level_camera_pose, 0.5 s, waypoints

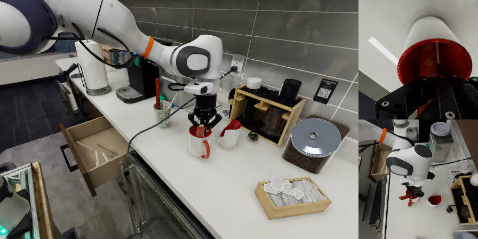R 95 422 534, -2 97 -23, 100 2 -1, 2. Camera 722, 0 55 83, 100 -1 0
R524605383498597477600502499002

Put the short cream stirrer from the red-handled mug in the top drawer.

R524595384498597477600502499000
